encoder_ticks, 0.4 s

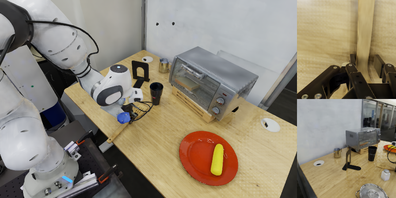R joints -6 0 8 -161 1 162 -13, 377 11 17, 1 0 -100, -22 98 0, 36. Camera 107 -468 732, 46 53 -71, 75 -66 0
1979,2043,2137,215,2060,3895,1900,36

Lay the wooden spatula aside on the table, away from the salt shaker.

1972,2052,2138,225,2056,3891,1901,0
